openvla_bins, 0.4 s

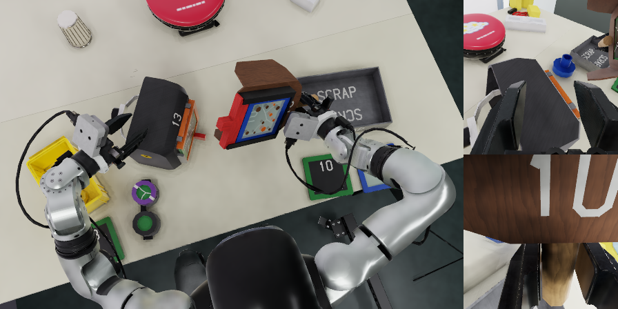R 136 -122 875, -54 -64 54, 27 -74 -61, 22. L -178 -56 747, 64 -63 45, 76 58 -28, 41. Camera 955, 0 -24 -97

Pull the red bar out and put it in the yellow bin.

127 128 127 128 128 128 0 162 133 115 127 150 136 125
